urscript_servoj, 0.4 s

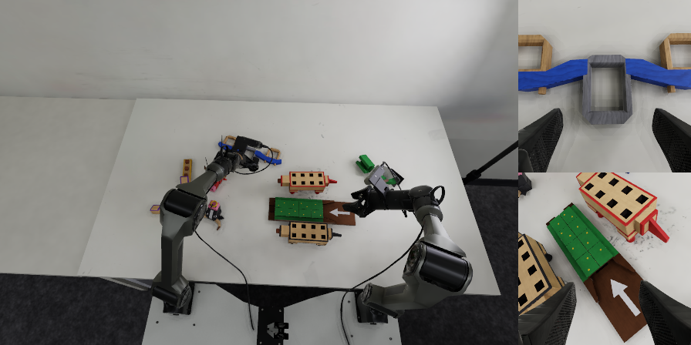R joints -22 91 -50 50 65 -95, 299 -247 127, 25 64 -73, 77 -59 -25, 59. L joints -19 122 -83 -3 20 2, 502 125 38, 54 -17 -82, -31 -95 0, 84. Camera -81 34 996, 48 3 -88, 4 -100 -1
servoj([-0.3800, 1.5801, -0.8683, 0.8776, 1.1311, -1.6600]) # right
rq_move(104) # right
servoj([-0.3271, 2.1361, -1.4463, -0.0553, 0.3577, 0.0337]) # left
rq_move(41) # left

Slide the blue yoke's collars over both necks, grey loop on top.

rq_move(103) # right
servoj([-0.3256, 2.1868, -1.4816, -0.0620, 0.3311, 0.0358]) # left
rq_move(44) # left
